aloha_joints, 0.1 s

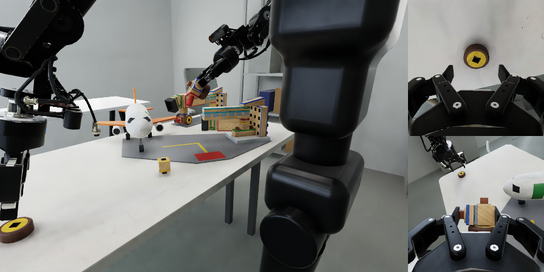R joints 103 -21 -35 98 -62 -10 11, 336 63 240, 17 82 -55, 89 -37 -27, 59. L joints -81 29 85 -47 127 23 -21, 355 540 59, 8 24 -97, -95 32 0, 77. Camera -131 587 296, 62 -73 -29, -77 -64 0
[-1.413, 0.510, 1.489, -0.813, 2.213, 0.394, -0.373, 0.87, 1.802, -0.365, -0.608, 1.716, -1.079, -0.167, 0.199, 0.67]

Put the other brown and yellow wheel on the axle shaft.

[-1.413, 0.510, 1.489, -0.813, 2.213, 0.394, -0.373, 0.89, 1.873, -0.350, -0.645, 1.730, -1.190, -0.170, 0.160, 0.22]
